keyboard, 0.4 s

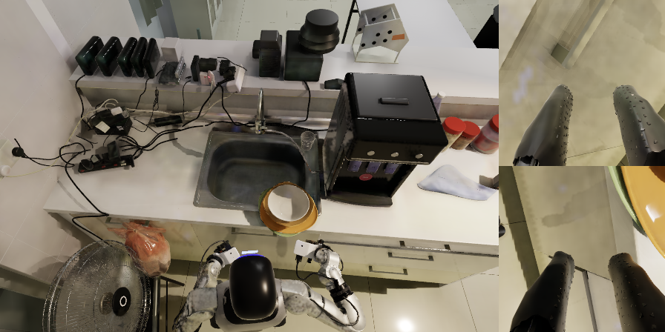R 200 1091 363, -27 79 55, 29 -47 83, 21. L -112 1190 397, 36 56 75, 49 57 -66, 28. Camera 1133, -2 83 56, 100 2 0

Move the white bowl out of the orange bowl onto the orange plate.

R> a20 r57 w33 k1 q11 l11 x1 L> d27 r42 w7 i5 e14 j7 x1
